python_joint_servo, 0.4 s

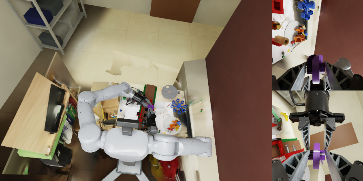R joints -68 -24 -7 -134 1 46 -70, 313 -124 215, 98 16 -6, 12 -33 94, 29. L joints 20 -63 11 -74 -156 57 -7, 340 -127 208, -37 -89 -26, 13 -33 94, 34. Camera -155 -47 1355, 48 3 -88, 10 -99 2
right.servo_j([-1.180, -0.415, -0.125, -2.341, 0.016, 0.802, -1.226])
right.gripper.move(0.029)
left.servo_j([0.341, -1.108, 0.188, -1.294, -2.722, 0.998, -0.116])
left.gripper.move(0.034)

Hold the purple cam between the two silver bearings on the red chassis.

right.servo_j([-1.192, -0.413, -0.114, -2.344, 0.017, 0.802, -1.220])
right.gripper.move(0.000)
left.servo_j([0.341, -1.108, 0.188, -1.294, -2.721, 0.998, -0.117])
left.gripper.move(0.000)
